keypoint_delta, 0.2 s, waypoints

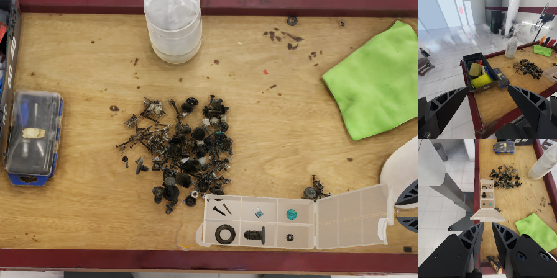R 256 695 97, -45 89 2, 5 0 100, 17. L -436 685 104, 32 59 75, 91 2 -41, 90. Camera 918, 0 96 26, 100 0 0

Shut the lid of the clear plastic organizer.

R494523500492497497493497506
